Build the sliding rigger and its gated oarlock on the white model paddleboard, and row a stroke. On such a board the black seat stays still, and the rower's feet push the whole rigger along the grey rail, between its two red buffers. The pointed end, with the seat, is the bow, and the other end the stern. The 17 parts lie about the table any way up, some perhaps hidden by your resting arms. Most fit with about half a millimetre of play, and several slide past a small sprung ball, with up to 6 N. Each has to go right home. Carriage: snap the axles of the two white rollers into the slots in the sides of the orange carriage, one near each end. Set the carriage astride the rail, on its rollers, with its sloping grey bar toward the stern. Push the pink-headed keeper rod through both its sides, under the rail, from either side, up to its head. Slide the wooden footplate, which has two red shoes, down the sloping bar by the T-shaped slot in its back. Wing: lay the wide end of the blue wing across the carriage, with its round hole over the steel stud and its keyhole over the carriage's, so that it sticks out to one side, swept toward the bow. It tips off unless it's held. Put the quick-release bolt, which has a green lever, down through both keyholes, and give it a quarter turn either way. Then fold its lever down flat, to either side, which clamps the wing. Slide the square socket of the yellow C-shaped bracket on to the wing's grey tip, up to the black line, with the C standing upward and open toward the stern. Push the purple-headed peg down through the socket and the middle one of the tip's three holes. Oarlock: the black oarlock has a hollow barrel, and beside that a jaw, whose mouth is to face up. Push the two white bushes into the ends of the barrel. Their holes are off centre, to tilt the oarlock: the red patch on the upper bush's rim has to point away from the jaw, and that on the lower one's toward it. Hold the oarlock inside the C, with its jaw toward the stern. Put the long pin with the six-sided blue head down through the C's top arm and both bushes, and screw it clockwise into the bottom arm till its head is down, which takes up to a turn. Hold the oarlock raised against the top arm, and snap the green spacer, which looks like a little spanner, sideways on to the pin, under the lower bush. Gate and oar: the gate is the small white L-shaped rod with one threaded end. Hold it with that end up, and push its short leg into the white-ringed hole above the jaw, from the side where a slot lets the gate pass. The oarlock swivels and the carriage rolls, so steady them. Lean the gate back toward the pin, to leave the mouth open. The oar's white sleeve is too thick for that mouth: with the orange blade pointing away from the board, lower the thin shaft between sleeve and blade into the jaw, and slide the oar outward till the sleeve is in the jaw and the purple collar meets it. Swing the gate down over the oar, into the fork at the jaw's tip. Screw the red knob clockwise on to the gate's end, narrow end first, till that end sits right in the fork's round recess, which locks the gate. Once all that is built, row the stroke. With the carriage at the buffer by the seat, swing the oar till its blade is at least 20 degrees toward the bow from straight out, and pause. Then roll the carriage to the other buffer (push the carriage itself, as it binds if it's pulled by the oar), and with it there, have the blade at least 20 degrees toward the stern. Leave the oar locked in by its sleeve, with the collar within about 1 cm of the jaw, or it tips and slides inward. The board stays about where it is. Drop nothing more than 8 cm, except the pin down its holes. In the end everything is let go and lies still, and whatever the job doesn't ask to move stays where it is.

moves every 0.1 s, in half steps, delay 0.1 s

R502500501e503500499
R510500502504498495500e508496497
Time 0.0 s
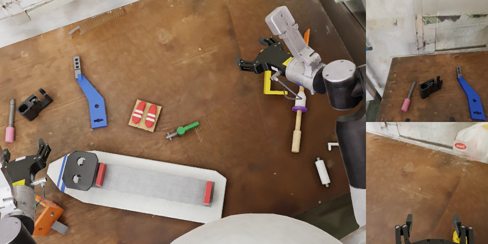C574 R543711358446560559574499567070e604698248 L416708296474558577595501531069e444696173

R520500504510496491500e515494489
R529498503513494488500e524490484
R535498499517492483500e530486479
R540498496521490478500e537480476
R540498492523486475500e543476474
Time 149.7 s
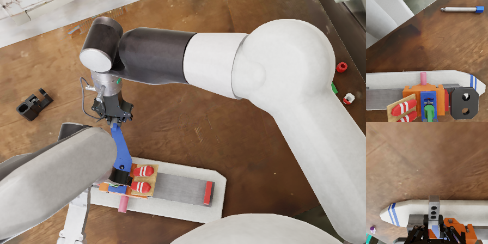C574 R463719314495597475599501483016e534624302 L467698277500600500402500518008e423591228

hold
L500502500
L502504501
L502506501
L500506500e488520504
L500506500e486522503
L503508499
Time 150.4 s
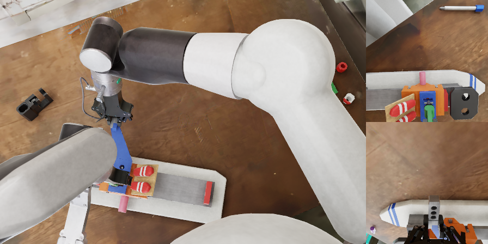C574 R463719314495597475599501483016e534624302 L467700278500600501402500517009e422592228

L502508501
L500508500
L500506500
L503508499
L503508499e488520504
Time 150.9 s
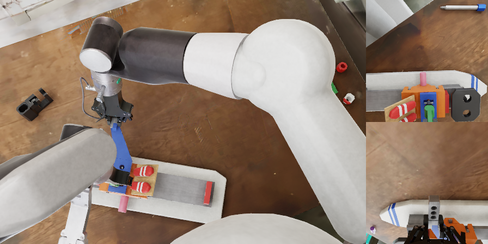C574 R463719314495597475599501483016e534624302 L467701278501600500402500517009e421594229

L500508500e488522504
L500508500
L500506500
L502504501
hold
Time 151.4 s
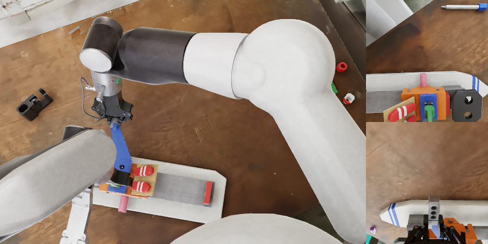C574 R463719314495597475599501483016e534624302 L467703277501600500402501517009e419597229

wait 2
L499510502
L499516502
L502512501
L501510503498498499492
L499512502
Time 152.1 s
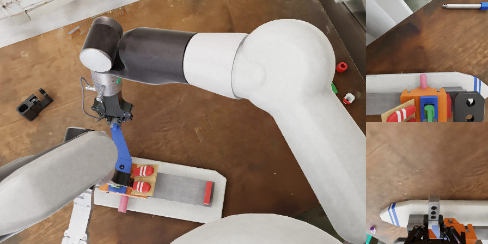C574 R463719314495597475599501483016e534624302 L467705277501600500401501517009e419599230

L499512502
L500510500e492518503
L500508500e491516501
L500506500
L500504500
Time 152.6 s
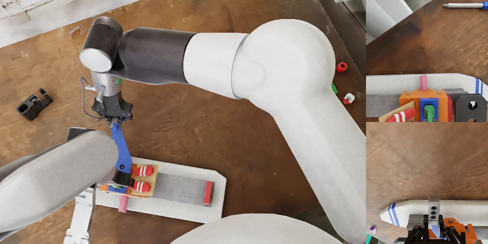C574 R463719314495597475599501483016e534624302 L467707278501600499401501517009e418601231

L499504502
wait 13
L500502500
L498502499501474498493
L498502499501448498493
L498502499500440500493
L498502499499442502493
L498502499499444502493e488516497
